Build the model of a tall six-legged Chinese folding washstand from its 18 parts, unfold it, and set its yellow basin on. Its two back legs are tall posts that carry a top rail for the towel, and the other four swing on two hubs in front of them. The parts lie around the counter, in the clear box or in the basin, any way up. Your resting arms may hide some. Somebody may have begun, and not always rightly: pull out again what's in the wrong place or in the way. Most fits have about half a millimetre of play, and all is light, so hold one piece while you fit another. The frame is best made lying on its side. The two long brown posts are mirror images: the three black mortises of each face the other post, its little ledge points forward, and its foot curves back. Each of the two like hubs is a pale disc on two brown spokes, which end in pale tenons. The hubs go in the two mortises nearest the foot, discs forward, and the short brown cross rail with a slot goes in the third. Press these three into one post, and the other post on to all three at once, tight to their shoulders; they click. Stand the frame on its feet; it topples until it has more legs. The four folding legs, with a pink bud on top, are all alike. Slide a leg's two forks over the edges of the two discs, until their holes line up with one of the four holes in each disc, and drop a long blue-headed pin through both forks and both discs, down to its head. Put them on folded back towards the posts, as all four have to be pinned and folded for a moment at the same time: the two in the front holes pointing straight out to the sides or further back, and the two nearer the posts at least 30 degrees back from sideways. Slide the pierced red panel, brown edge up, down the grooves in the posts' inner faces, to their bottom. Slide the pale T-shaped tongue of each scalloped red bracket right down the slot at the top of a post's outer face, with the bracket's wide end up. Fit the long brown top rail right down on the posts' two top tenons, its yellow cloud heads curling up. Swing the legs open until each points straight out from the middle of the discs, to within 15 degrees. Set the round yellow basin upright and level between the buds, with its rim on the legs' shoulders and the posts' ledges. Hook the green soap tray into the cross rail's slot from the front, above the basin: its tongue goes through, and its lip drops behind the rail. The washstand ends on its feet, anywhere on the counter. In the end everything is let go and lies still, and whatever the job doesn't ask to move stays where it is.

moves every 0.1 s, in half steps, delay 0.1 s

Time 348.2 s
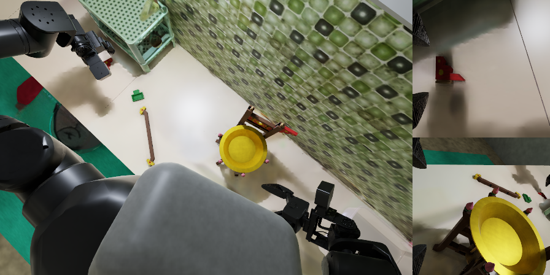C581 R534677232428557538569558543093e563629132 L400703361488597523413501450059e374583291

L492544507
L492538507
L495526504
L496518501
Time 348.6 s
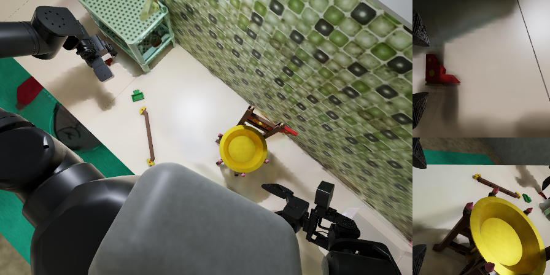C581 R534677232428557538569558543093e563629132 L399711363488597523413501450059e377585296

L497510500
L497504500
hold
hold
